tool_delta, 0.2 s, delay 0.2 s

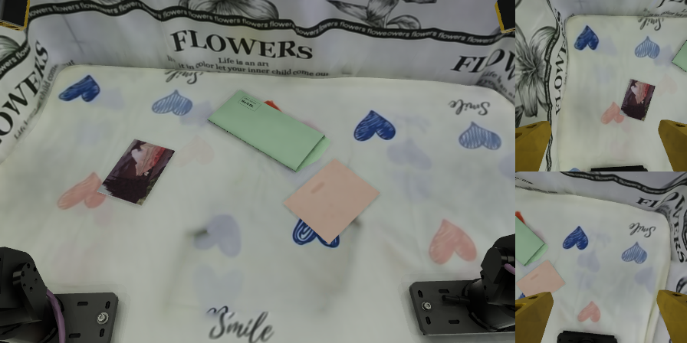R 350 231 380, -6 91 41, 99 0 15, 93. L -331 232 369, 1 91 42, 100 0 -2, 94. Camera 520, 1 83 56, 100 -1 0

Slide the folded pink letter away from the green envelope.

R456445576524491425491 L450551593494478514500
